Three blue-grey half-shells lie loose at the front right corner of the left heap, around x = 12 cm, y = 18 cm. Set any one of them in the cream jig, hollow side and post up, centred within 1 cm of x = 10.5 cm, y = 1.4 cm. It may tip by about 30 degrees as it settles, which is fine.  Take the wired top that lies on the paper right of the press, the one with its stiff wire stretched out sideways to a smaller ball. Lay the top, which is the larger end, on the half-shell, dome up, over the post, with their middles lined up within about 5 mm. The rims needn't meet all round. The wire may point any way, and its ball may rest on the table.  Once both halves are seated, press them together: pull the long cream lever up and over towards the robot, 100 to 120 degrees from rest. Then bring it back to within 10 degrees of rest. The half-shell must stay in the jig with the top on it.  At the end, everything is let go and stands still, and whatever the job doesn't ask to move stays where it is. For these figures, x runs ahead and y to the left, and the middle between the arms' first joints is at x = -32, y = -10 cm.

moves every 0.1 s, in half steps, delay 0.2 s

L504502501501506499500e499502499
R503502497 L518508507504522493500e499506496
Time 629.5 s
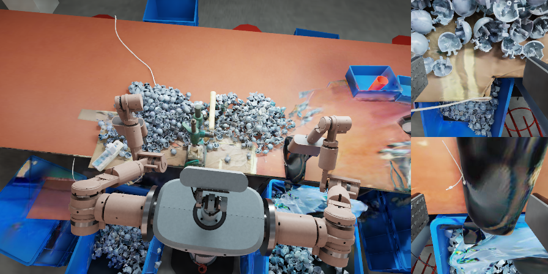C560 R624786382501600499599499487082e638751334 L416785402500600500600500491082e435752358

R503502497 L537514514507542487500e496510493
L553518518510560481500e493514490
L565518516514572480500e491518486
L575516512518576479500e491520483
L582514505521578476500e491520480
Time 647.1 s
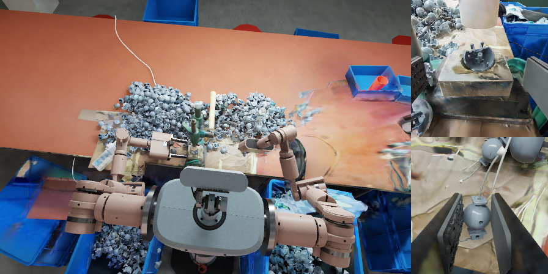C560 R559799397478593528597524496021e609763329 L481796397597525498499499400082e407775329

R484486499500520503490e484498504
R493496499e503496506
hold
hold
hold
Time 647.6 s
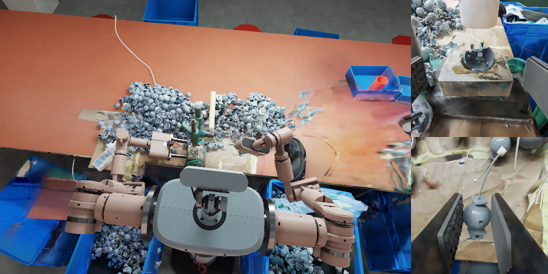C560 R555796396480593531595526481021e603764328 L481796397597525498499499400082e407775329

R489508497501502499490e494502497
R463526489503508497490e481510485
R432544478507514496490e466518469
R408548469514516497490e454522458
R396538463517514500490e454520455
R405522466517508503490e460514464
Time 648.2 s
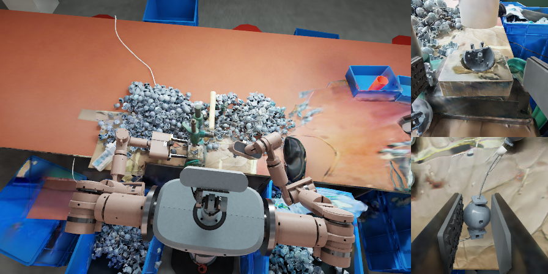C560 R544803394486591539592526472021e599766324 L481796397597525498499499400082e407775329

R436508477513502504490e474510475
R473502488e489504489
R493500496
hold
hold
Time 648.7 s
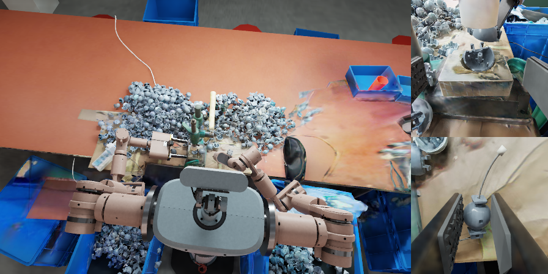C560 R530806389486587547591530471021e592769317 L481796397597525498499499400082e407775329

hold
R489496503
R477492503501500504490
R473494505
R473500505e497490517
R472502506500500503490e500488523
R473502507503500503490
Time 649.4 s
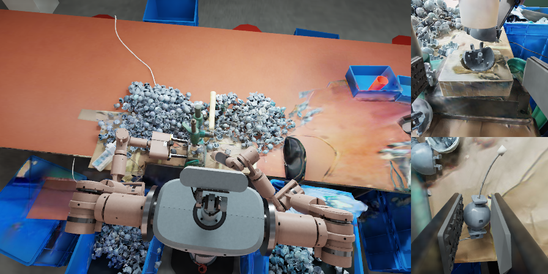C560 R524806389484587547590533470021e590768318 L481796397597525498499499400082e407775329

R475504506501500504490
R479504505
R486506503500500503490e507492515
R487508502e513494515
R494506503
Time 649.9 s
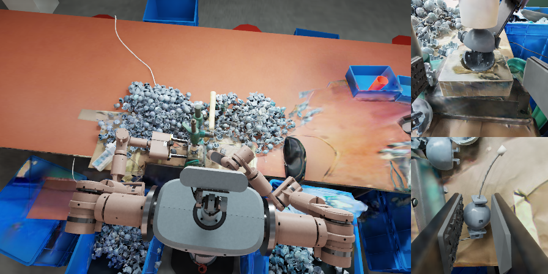C560 R518807390481586548588536470021e589767320 L481796397597525498499499400082e407775329

R497506500
R500506500
R503506500e519498510
R503504500501500501514e516496510
R503500503503498500509
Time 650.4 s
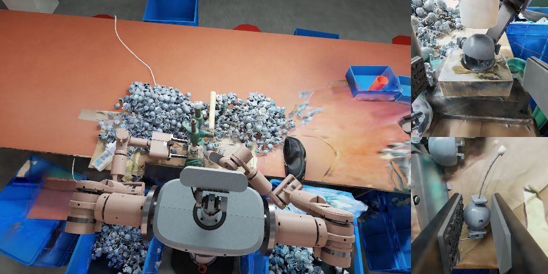C560 R518808390481586548588536470021e590766322 L481796397597525498499499400082e407775329

hold
hold
hold
hold
hold
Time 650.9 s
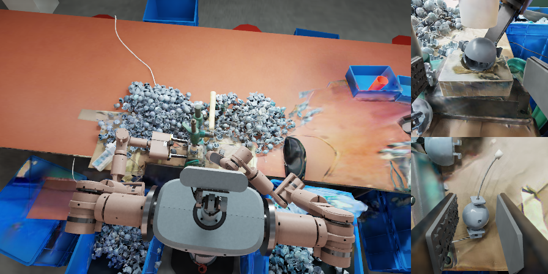C560 R518809391481585549588536471030e593766322 L481796397597525498499499400082e407775329

R503494494
R504486490
R504470484503498511509
R505458477507494521509
R508478486504496513500e548506497
R507498496e523496508
hold
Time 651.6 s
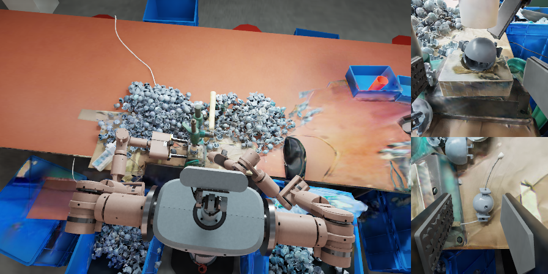C560 R520802387472582551585545474038e599768321 L481796397597525498499499400082e407775329

hold
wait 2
R513478513507498515500
R526454522512494531500
R536450529513492532506
R537452531515490531506
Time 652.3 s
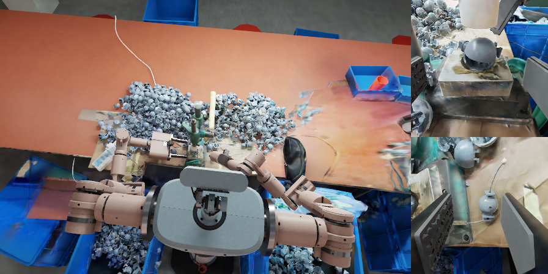C560 R521796389458573554577560479041e615762324 L481796397597525498499499400082e407775329

R539446541517488528500
R533444543516490530500
R522446541515494531505
R517448542513494532505
R510446544512492534500
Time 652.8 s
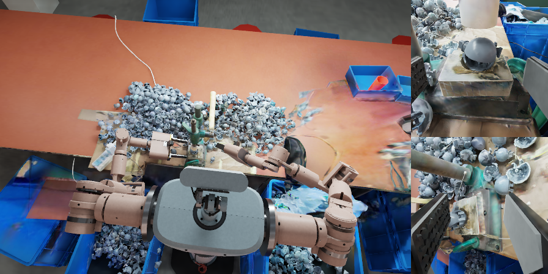C560 R526781398436551557559581495048e645747331 L481796397597525498499499400082e407775329

R509444548512492534500
R502440549512492534505
R496440552512494534505
R489438557515494534500
R484434557516490532500
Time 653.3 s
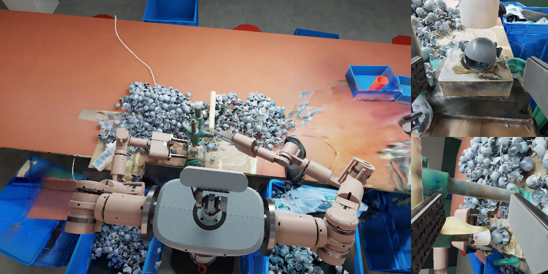C560 R526767409419521555529595507053e653735334 L481796397597525498499499400082e407775329

R475432557517488531506
R471432558519490529506
R481462531512494517500
R490492504
hold
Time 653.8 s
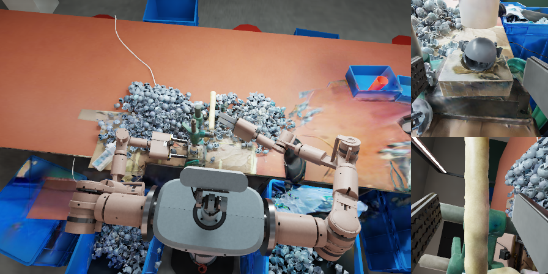C560 R521750423414491550502598521059e644722348 L481796397597525498499499400082e407775329

hold
hold
R490502507500500500485
R479502513500500500485
R473502513500500500495
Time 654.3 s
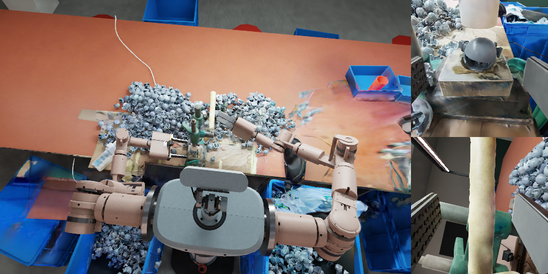C560 R521751424414491550502598521050e642722349 L481796397597525498499499400082e407775329

R473502513
R478502512
R478500512500500500492
R475498512500500500492
R473496513
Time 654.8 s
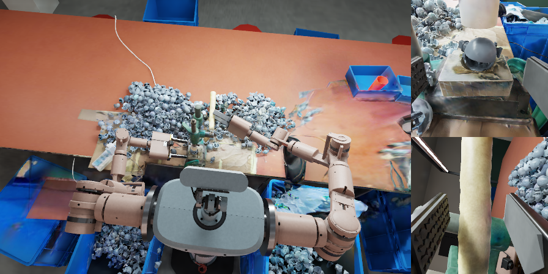C560 R514752427414491550502598521039e636723351 L481796397597525498499499400082e407775329

R485498507
R493498502500500500480
R496500501500500500480
R499484499517500497489
R500468494532500495489
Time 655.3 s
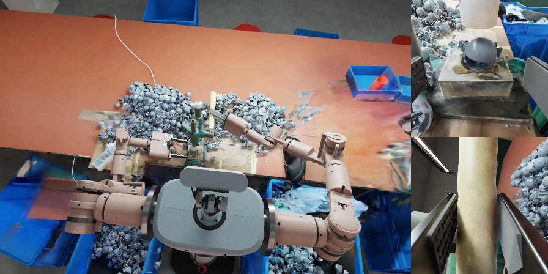C560 R511750428414490549501598522029e633725352 L481796397597525498499499400082e407775329

R500462489538500495489
R498464484538502495490
R498466482540502497490
R500466480540500497490
R498468479538500495490
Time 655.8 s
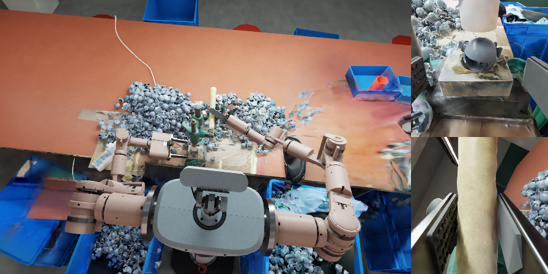C560 R510740424413476544504584554029e633727351 L481796397597525498499499400082e407775329

R498470476538502495490
R498472473538502495490
R497472472538500495490
R497476469538500495490
R495478468538500495490
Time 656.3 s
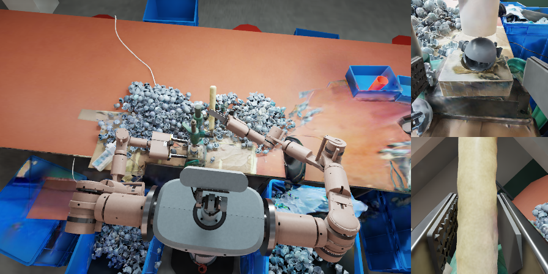C560 R510733418412467535507563577029e632730350 L481796397597525498499499400082e407775329

R495482470534500497490
R498486473528500497490
R498488476525502497490
R498490476525502497490
R497492475527500498490
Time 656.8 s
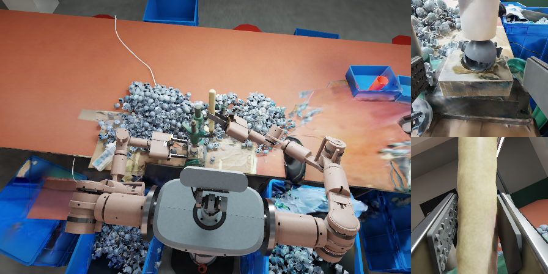C560 R509729410411461524509538592029e632731350 L481796397597525498499499400082e407775329

R497492475525500497490
R497494475524500498490
R497496472527500498490
R498496473524500498490
R498496473523500497490
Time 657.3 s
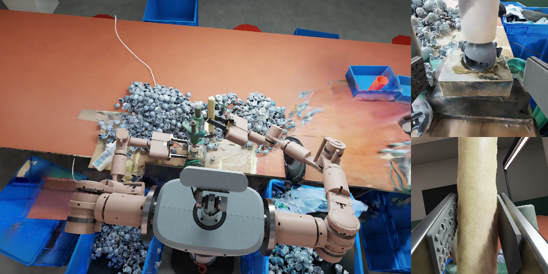C560 R508727403410458514510512599029e631732350 L481796397597525498499499400082e407775329

R497498472525500497490
R497500475525500497490
R497500475523500497490
R498502476521500498490
R498502479520500500490
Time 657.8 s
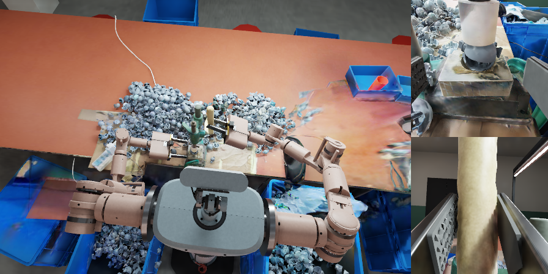C560 R507727397409458506510492599029e630732350 L481796397597525498499499400082e407775329

R498502482516498498490
R498502484513498498490
R498502484513500498490
R498502484513500498490
R500504486513500498490
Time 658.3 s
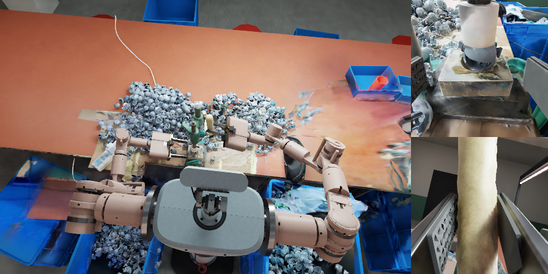C560 R507728392409459499510475596029e630732350 L481796397597525498499499400082e407775329

R498504487511500500490
R498502490508498500490
R500500492506498500490
R500500492506500500490
R500502492507500498490
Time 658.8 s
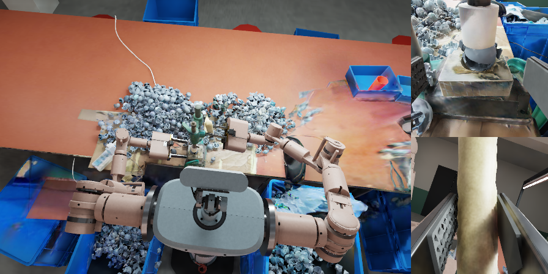C560 R507728389409460495510467594029e630732350 L481796397597525498499499400082e407775329

R500502492507500498490
R498502493
R498502493504498501490
R500502494506498500490
R500500494504500499490
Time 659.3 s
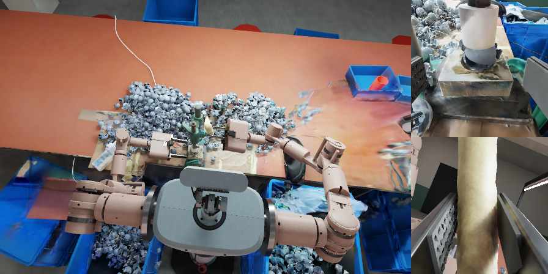C560 R506729387408461493510460591029e630732350 L481796397597525498499499400082e407775329

R500500494
R500502494504500501490
R500502494506498500490
R498500493
R500500494503500500490
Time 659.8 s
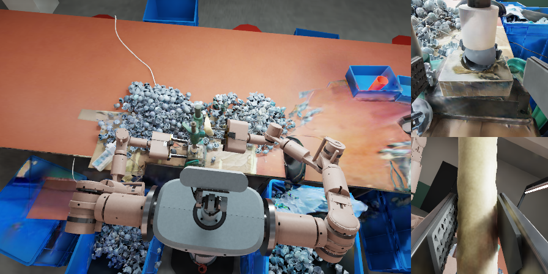C560 R506729386408461491510457590029e630732350 L481796397597525498499499400082e407775329

R500502494506500500490
R500502494
R500502494503498500490
R499500496
hold
